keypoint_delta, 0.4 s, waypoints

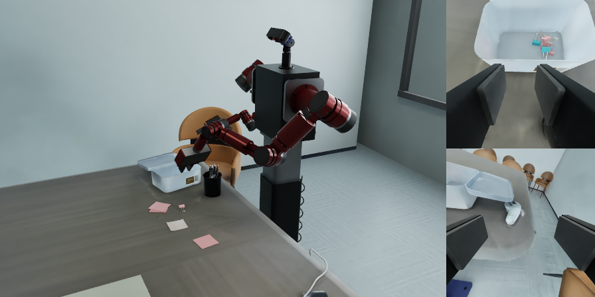R -121 751 2263, -87 38 -31, -43 -27 86, 78. L -178 763 1821, -41 79 45, 78 4 63, 30. Camera 890, 0 34 94, 100 0 0

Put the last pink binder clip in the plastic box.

L485556377527515484530518496
